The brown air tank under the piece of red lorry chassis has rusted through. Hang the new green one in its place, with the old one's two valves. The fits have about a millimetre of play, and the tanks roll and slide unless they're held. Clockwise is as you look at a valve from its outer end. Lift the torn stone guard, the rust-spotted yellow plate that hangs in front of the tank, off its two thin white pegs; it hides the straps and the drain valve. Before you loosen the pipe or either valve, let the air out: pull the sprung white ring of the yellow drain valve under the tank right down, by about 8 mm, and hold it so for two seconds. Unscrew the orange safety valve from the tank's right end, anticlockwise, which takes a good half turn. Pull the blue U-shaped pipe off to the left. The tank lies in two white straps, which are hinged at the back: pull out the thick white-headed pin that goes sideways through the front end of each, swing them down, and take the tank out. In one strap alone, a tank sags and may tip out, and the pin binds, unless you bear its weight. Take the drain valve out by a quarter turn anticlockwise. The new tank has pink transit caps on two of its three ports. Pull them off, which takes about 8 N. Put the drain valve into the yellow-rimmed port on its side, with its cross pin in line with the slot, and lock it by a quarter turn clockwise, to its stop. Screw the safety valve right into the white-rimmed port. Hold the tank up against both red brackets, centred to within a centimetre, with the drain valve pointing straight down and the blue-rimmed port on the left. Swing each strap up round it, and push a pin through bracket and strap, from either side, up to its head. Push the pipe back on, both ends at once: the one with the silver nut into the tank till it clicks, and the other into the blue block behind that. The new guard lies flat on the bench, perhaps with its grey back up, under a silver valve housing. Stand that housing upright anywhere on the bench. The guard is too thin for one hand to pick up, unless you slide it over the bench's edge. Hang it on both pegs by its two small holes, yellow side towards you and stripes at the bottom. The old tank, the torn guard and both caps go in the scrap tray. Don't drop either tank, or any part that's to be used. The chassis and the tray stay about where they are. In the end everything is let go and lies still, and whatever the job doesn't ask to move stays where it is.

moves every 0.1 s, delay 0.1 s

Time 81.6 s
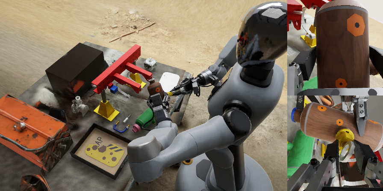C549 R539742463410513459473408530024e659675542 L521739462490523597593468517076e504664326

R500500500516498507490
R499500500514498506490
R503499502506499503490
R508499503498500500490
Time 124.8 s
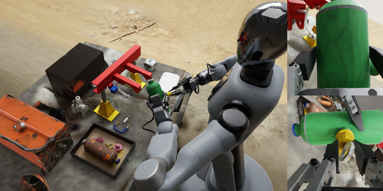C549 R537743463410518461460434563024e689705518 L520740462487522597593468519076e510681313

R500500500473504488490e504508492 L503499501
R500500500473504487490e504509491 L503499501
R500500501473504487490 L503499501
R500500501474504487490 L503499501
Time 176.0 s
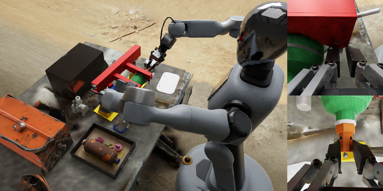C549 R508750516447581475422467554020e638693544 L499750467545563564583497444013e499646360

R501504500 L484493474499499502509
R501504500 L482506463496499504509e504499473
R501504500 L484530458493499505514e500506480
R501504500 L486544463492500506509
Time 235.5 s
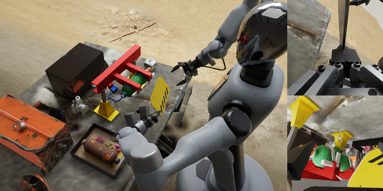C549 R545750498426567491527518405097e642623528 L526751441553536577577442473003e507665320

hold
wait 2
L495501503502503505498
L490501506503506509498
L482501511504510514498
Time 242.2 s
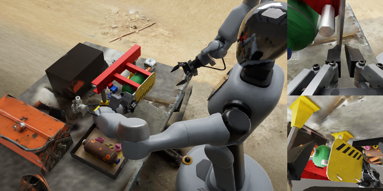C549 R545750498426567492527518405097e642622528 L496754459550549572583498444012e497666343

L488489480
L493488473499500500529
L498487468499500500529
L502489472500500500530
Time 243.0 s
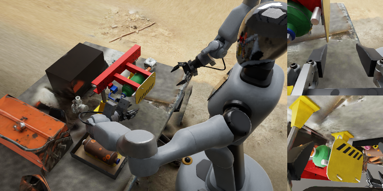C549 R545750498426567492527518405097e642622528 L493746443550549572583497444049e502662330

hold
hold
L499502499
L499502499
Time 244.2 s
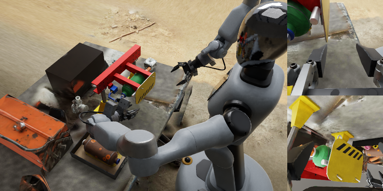C549 R545750498426567492527518405097e642622528 L494746443550549572583497444049e502662330

hold
hold
hold
hold
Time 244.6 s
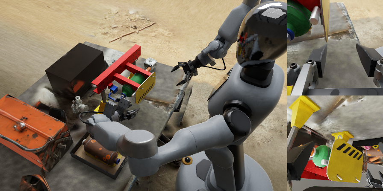C549 R545750498426567492527518405097e642622528 L494746443550549572583497444049e502662330

done
